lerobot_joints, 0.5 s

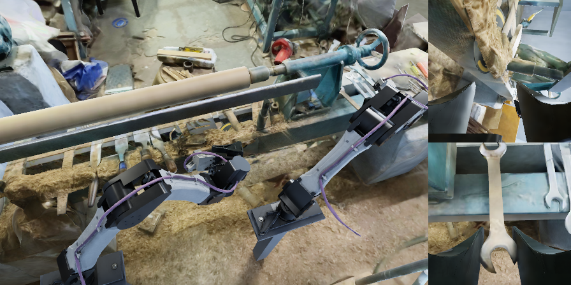R joints -73 130 92 -25 -56 -58, 262 -743 35, 86 0 -50, -1 -100 -2, 41. L joints -77 135 81 21 -51 -111, 242 -227 41, 88 -33 -35, 29 -22 93, 61. Camera -208 -9 854, 52 -16 -84, -30 -95 0
{"right_j1.pos": -72.9, "right_j2.pos": 130.5, "right_j3.pos": 92.2, "right_j4.pos": -25.2, "right_j5.pos": -55.6, "right_j6.pos": -57.6, "right_grip.pos": 47, "left_j1.pos": -76.5, "left_j2.pos": 134.9, "left_j3.pos": 80.7, "left_j4.pos": 20.8, "left_j5.pos": -50.6, "left_j6.pos": -111.5, "left_grip.pos": 70}

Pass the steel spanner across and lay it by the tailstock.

{"right_j1.pos": -74.7, "right_j2.pos": 133.5, "right_j3.pos": 83.5, "right_j4.pos": -6.8, "right_j5.pos": -62.1, "right_j6.pos": -52.7, "right_grip.pos": 0, "left_j1.pos": -76.5, "left_j2.pos": 145.1, "left_j3.pos": 77.5, "left_j4.pos": 50.9, "left_j5.pos": -54.9, "left_j6.pos": -101.2, "left_grip.pos": 70}
